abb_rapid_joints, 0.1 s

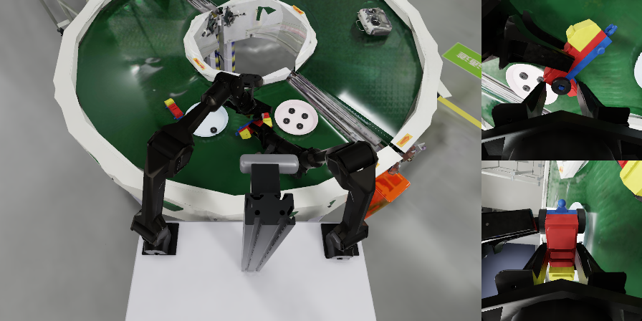R joints 28 112 -39 -24 -56 -89, 381 -7 105, 66 72 -21, 0 -28 -96, 31. L joints -34 120 -111 -12 64 -11, 411 -17 140, 23 -34 -91, 33 91 -26, 41. Camera -191 30 936, 47 0 -88, 3 -100 1
T_ROB_R: MoveAbsJ [28.1,111.8,-39.5,-24.2,-56.0,-89.3], vmax, fine, tool0;
T_ROB_R: g_MoveTo 31.1;
T_ROB_L: MoveAbsJ [-34.3,120.3,-110.6,-12.0,64.0,-11.1], vmax, fine, tool0;
T_ROB_L: g_MoveTo 41.5;

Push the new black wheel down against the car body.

T_ROB_R: MoveAbsJ [27.9,111.9,-39.4,-24.0,-56.3,-89.4], vmax, fine, tool0;
T_ROB_R: g_MoveTo 15.1;
T_ROB_L: MoveAbsJ [-33.2,117.9,-112.8,-11.9,67.0,-11.4], vmax, fine, tool0;
T_ROB_L: g_MoveTo 42.4;
